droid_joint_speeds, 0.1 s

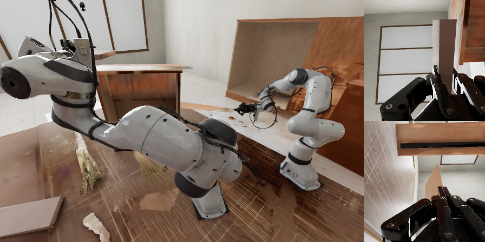R joints -34 38 20 -112 71 93 -59, 569 -191 191, 6 100 0, 0 0 100, 3. L joints -14 -62 61 -103 -25 122 -24, 216 799 722, 99 -12 0, 0 0 -100, 21. Camera -522 578 823, 83 -21 -51, -25 -97 0

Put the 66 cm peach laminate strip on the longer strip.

[-0.02, -0.52, 0.13, -0.16, 0.17, -0.11, 0.32, 0.99, 0.00, 0.00, 0.00, 0.00, 0.00, 0.00, 0.00, 1.00]
